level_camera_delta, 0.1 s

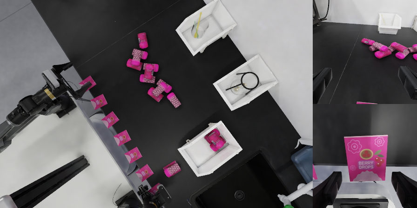R -25 927 -363, 0 100 0, 59 0 -81, 73. L -326 801 184, 74 26 63, 65 -3 -76, 99. Camera 935, 0 100 7, 100 0 0

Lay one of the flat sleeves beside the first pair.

R500500500500500500499
